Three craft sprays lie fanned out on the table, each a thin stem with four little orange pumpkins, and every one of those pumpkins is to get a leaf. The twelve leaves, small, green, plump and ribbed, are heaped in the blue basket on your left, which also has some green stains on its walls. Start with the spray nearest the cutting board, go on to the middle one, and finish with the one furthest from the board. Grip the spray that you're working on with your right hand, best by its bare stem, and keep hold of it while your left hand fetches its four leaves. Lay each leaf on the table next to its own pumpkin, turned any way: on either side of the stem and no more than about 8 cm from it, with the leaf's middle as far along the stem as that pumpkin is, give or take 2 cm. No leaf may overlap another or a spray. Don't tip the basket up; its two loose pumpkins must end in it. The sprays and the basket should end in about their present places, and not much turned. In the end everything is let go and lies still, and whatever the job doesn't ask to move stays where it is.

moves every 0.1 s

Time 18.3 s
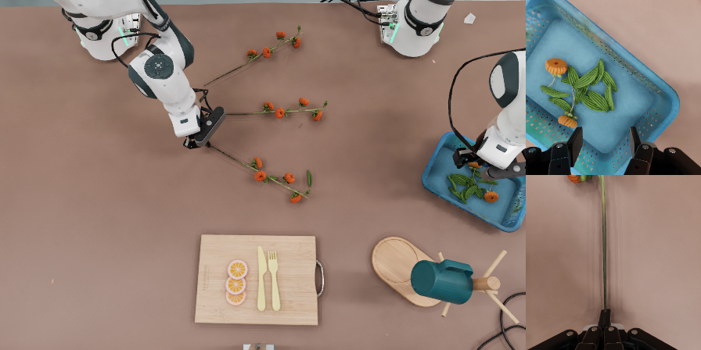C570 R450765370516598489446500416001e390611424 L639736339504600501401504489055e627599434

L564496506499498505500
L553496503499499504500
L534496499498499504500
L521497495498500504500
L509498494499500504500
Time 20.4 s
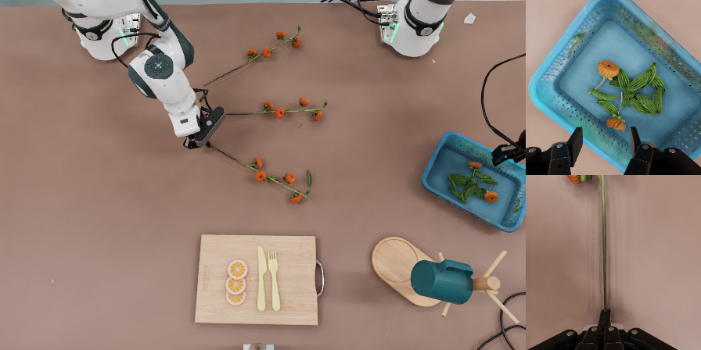C570 R451765370516598489446500416001e390611424 L659735340499600501401500487054e632600433

L493502493499511500495
L488505486499524500486
L484508480499535500491
L482511476500543499484
L482514475500547499493
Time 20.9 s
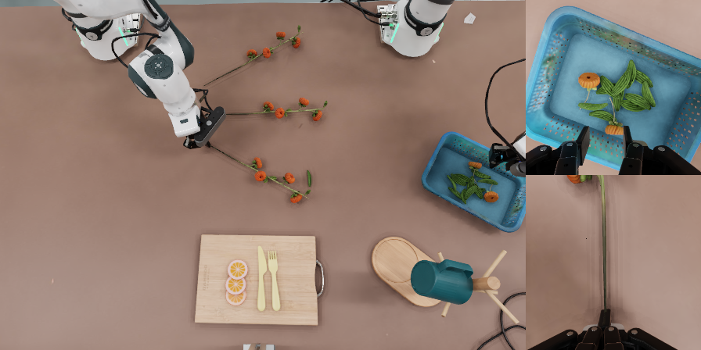C570 R451765370516598489446500416001e390611424 L655736336499600501403499525037e632601431

L484517476500548499493
L487518477499548499500
L491520480499541499500
L494521483499534499500
L497529487499521499500
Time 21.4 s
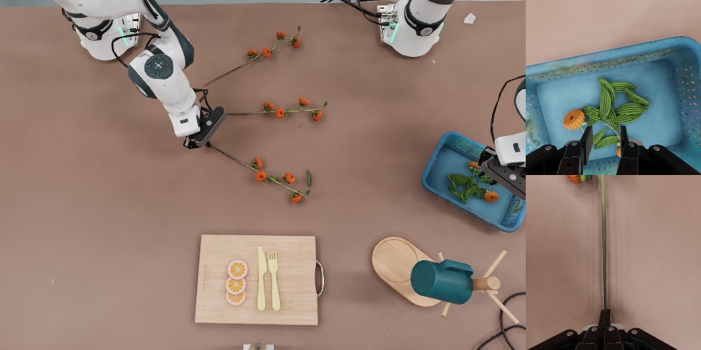C570 R451765370516598489446500416001e390611424 L649742330498600502430498571033e632605423

L499537489498511498500
L500541492498505498500
L501542494499503498500
L501535495499502498500
L502528494499502498500
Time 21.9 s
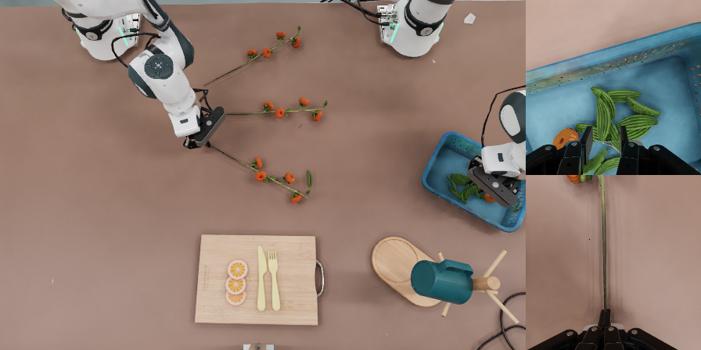C570 R451765370516598489446500416001e390611424 L649756329498600502434497575033e634611415

L502519494498502498500
L502514495498502498500
L502509495498502498500
L501507496498502498500
L501504496498502498500
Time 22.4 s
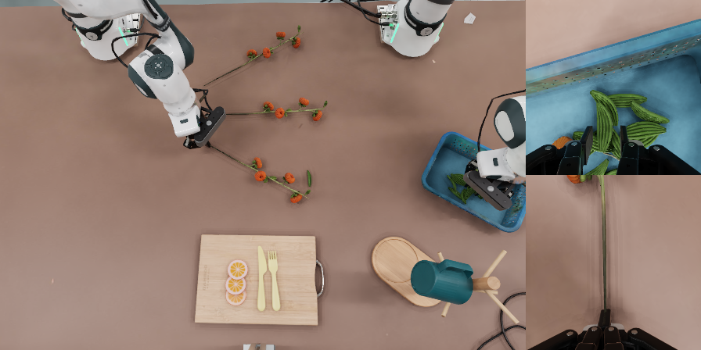C570 R451765370516598489446500416001e390611424 L649761329498600502434497575033e634613412

L501503496498502498500
L501502497498502498500
L501501497498502498500
L501501497498502498500
L501501497
L501502498
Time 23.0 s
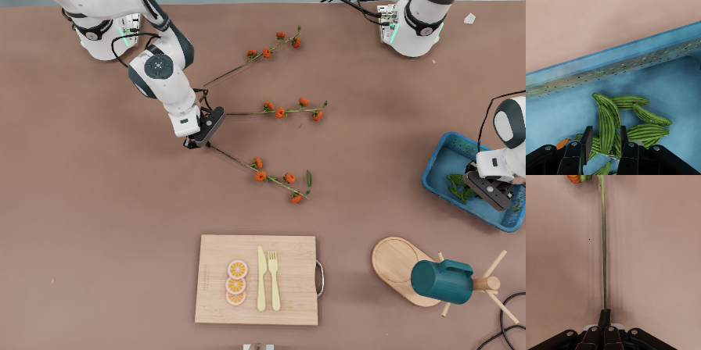C570 R450765370516598489446500416001e390611424 L649761328499600500435499576033e634614411

L501502500
hold
hold
L499499502
L499499502
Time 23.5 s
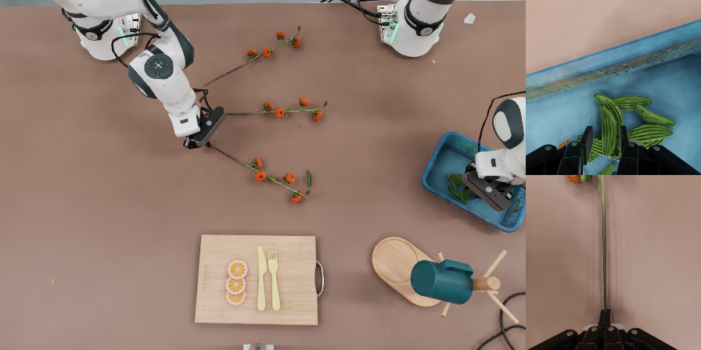C570 R451765370516598489446500416001e390611424 L649761327500600500435500576033e635614411

L499499502
L500499502
L500499502
L500499502
L500498501500500500466
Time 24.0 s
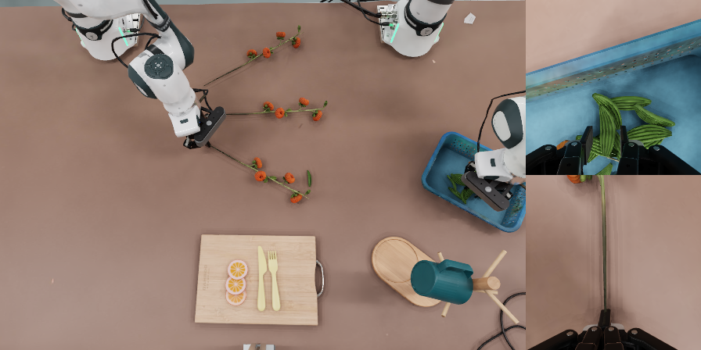C570 R451765370516598489446500416001e390611424 L649762328500600500435500576032e635614411

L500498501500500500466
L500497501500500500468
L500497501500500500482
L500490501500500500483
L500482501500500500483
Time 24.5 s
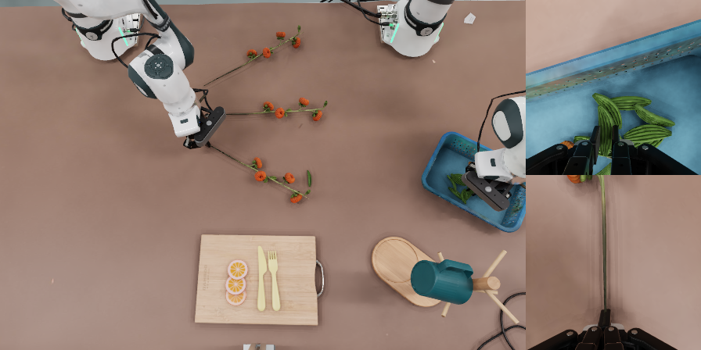C570 R451765370516598489446500416001e390611424 L649761327500600500435500576017e635613412

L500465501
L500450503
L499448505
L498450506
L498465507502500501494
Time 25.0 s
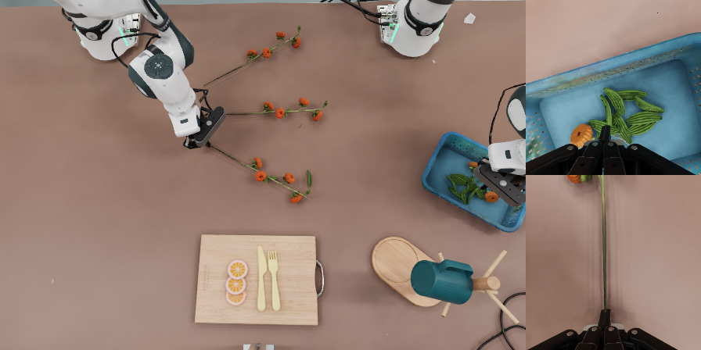C570 R451765370516598489446500416001e390611424 L650746326501600499435501576000e633608419

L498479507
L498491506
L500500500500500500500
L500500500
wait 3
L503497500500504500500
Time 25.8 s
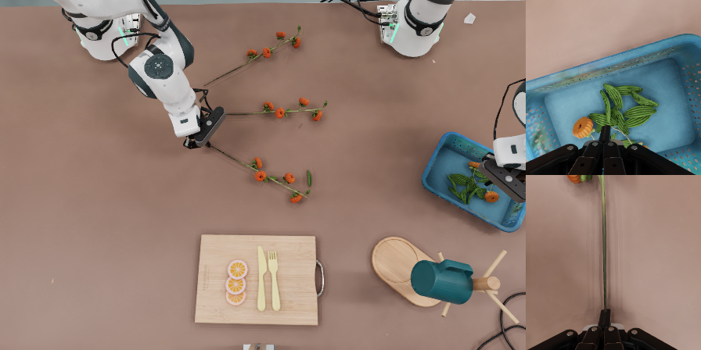C570 R451765370516598489446500416001e390611424 L650742327501600499435501576000e633605423

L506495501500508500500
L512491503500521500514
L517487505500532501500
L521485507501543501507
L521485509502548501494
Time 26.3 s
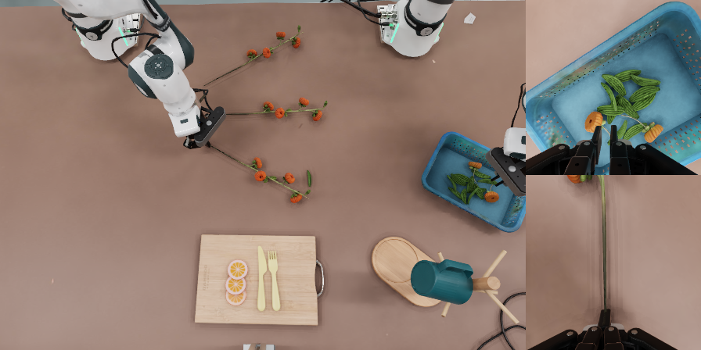C570 R451765370516598489446500416001e390611424 L656740328501600498462502593010e635605424

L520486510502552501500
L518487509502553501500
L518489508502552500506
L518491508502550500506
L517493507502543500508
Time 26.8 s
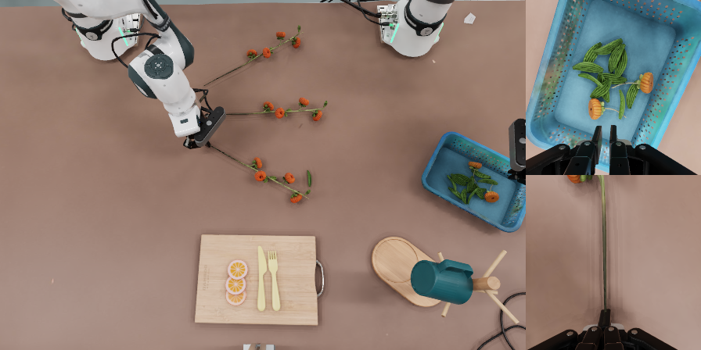C570 R451765370516598489446500416001e390611424 L664736330501600498520501598013e637604427

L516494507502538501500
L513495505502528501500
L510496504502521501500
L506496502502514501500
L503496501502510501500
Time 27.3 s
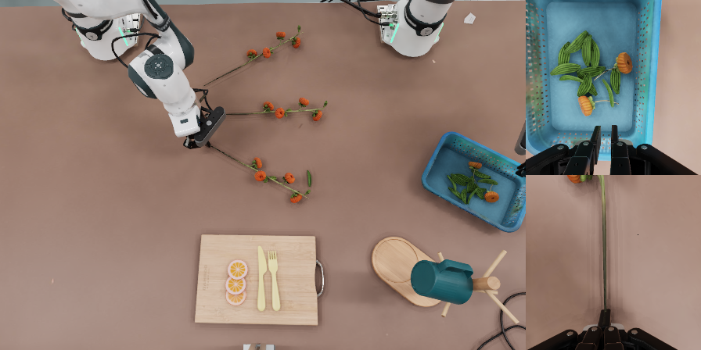C570 R451765370516598489446500416001e390611424 L669736333501600499553501585015e639603429

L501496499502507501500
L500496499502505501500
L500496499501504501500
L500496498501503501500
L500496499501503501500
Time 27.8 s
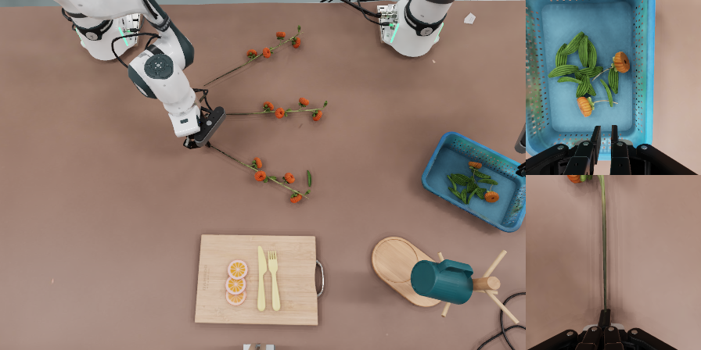C570 R450765370516598489446500416001e390611424 L670735333501600499555500583015e639603429

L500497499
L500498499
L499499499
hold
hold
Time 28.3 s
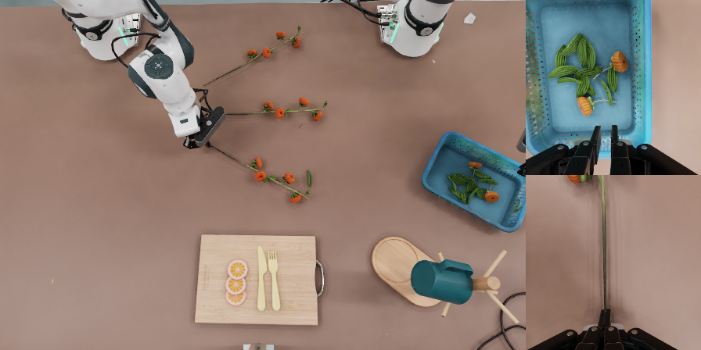C570 R450765370516598489446500416001e390611424 L670734333500600500557500582015e639603429

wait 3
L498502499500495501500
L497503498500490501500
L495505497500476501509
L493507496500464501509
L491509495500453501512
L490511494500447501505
